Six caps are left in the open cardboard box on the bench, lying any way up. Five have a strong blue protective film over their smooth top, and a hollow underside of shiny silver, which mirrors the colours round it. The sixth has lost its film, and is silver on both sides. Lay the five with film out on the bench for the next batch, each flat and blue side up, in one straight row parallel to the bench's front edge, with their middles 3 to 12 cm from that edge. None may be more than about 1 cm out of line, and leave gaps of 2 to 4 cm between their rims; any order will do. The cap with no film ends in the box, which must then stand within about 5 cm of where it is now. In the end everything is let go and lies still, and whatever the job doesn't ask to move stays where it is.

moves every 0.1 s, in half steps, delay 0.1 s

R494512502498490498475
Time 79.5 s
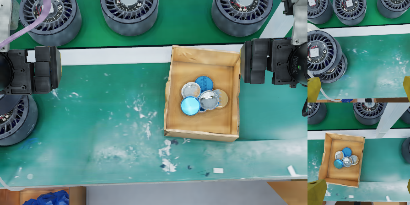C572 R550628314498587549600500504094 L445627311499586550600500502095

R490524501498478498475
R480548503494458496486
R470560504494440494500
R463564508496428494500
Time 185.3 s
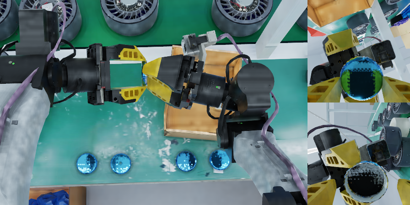C572 R494648314403498523499600506071 L494646315590539519498461592044

R541496551499520490500 L498554470506518532490
R522494588497536482500 L519584457509526551490
R505498603496544470500 L534606448512534563490
R505512605493550459500 L538618438511536569490
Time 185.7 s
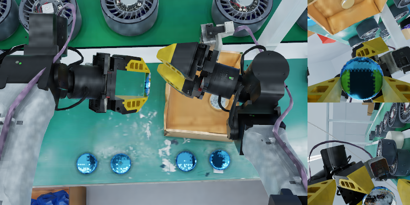C572 R500645323406501534504600508071 L497652310586550511512458590044

R511538583485548447500 L518610445521536572490
R518552563482544439500 L503600454529534572490
R526558536481536431500 L491592461535536571490
R531558514481530427500 L486590465536536569490
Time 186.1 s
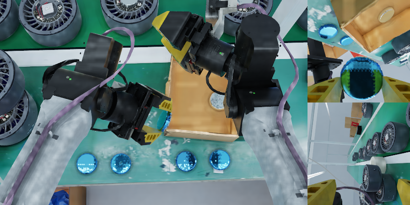C572 R501645336419521554527596503071 L504668297567574497545462581044

R539554493481520425500 L480582471540536567490
R542550477479514422500 L474576476542538567490
R547544459479506420500 L467564486546538563490
R550538447477500420500 L464554492550538561490
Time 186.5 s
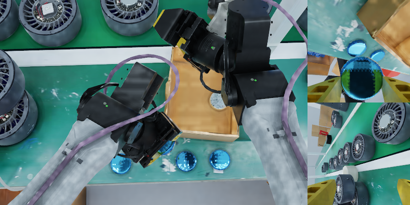C572 R505650338438550561558581493071 L505680287542591497572469562044

R555532433477494422500 L462546497552538560490
R559526424475490422500 L464538502554540558490
R562518414475486424500 L463528510556538556490
R564512408473482424500 L463522516559538554490
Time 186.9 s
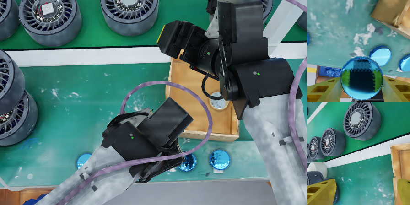C572 R512652331459573555583555489071 L503688281519598509591479536044

R568502404473478426500 L463524520561538550490
R571496402471476428500 L464528522561538548490
R564494408472476438500 L470548528550526537490
R558494414474478444500 L478562533538514527490
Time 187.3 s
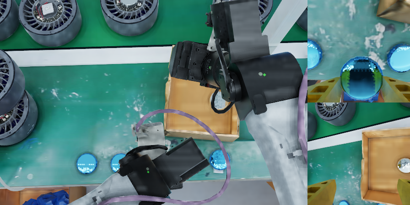C572 R520651320481587545597524494071 L500694278504596529599493511044

R545498431477484458500 L488548535527504516490
R534498446482488467500 L496528534521502509490
R522498463487492479500 L504506532518502503490
R514498475491494487500 L500504528516502505490
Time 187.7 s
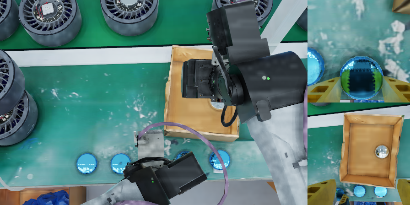C572 R526650312495593537600505500071 L497702279499593536600499507044

R507496482495496492500 L493506522511500509490
R505494486496498496500 L487508517511500511490
R505494488 L487506517509500511490
R503492488 L485506517509500511490
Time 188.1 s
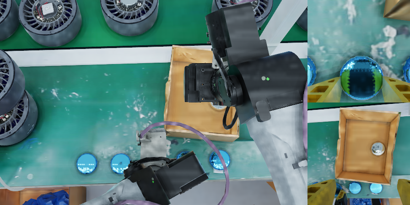C572 R527651311498594535600502501071 L499703280501593538600497506044

R503494488 L487504517509500511490
R503494488 L485504515509500511490
R503494488 L485502515509500513490
R503494488 L483502515509500513490
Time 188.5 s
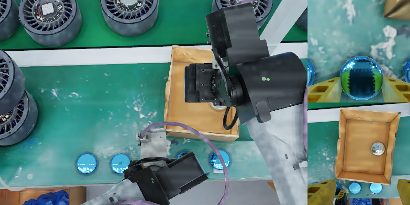C572 R527651311498594535600502502071 L499703280501592538600496506044

R503494488 L485502515509500513490
R503494488 L485500515509500511490
R503494488 L485500515509500511490
R503494490 L485500515509500513490
R500496494 L485500515509500513490
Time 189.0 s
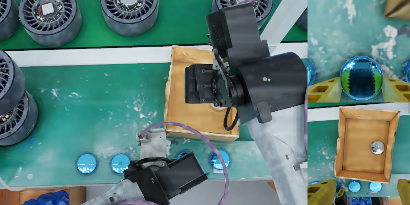C572 R527650310498594534600502501071 L499703280501592538600497506044

R500500496 L485500515509500511490
L487500515509500511490
L487500515509500511490
L485500515509500511490
L485500515509500511490
L485500515509500511490
L485500515509500511490
L485500515509500511490
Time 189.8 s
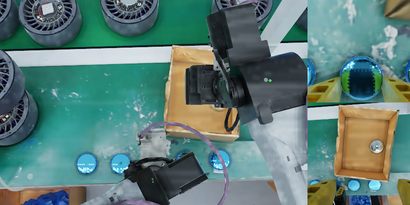C572 R527650310498594534600501502071 L499703280501592538600497506044

L487500513507500511490
L489502509505500508490
L494500506504500504490
L498498504
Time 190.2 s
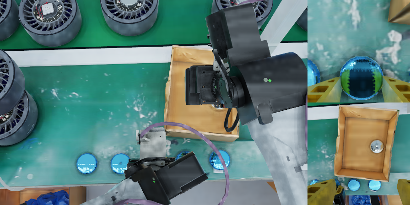C572 R527650310498594534600501502071 L498703282498591541600500505044

hold
hold
L502500502
L506500500
L506500500
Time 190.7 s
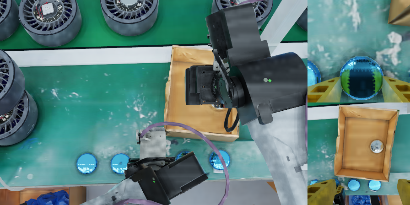C572 R527650310498594534600501502071 L497703282497591542600500505044

L506498500
L506496502500498500517
L506496500500498500517
L506496502500498500512
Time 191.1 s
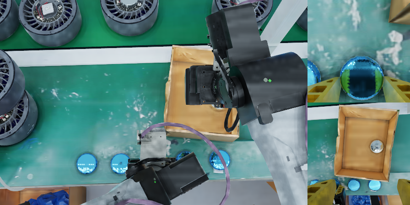C572 R527650310498594534600501502071 L497704282497591542600501505053

L508496501
L508482501
L508466501
L504424502
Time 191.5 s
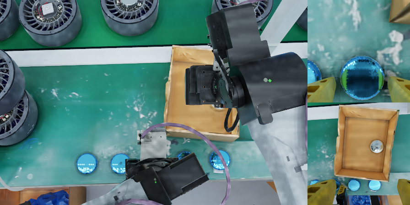C572 R527650310498594534600501502071 L497703282496591542600502505060

L502384506
L471362520
L432366528
L392384533495500508500
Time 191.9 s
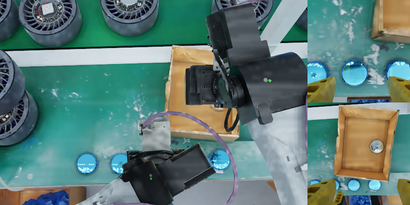C572 R527650310498594534600501502071 L498686286500589545600496507060

L384396528491508511500
L392398529489514509500
L402396532490520505500
L410394534492522503500
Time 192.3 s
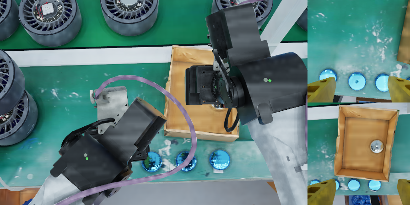C572 R527650310498594534600501502071 L478668294494589545599500514060

L414392534492526499500
L420394535494526500500
L425398537494528498500
L442414530494528496500
